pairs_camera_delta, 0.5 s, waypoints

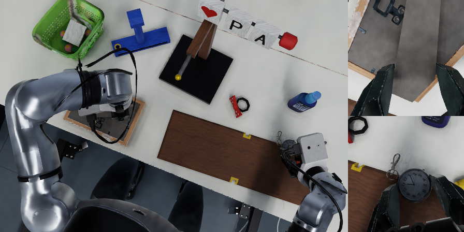R 283 78 793, -16 -48 86, 97 -23 5, 40. L -134 -20 808, -12 20 97, -19 -97 18, 44. Camera 833, 0 -19 -98

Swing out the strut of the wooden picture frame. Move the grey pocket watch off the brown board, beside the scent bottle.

R: position x=+15 y=-32 z=+35 rotation rx=-1.0 ry=+3.4 rz=+13.4 grip=-11 | L: position x=-12 y=+1 z=-3 rotation rx=-0.4 ry=-4.0 rz=-24.0 grip=-10
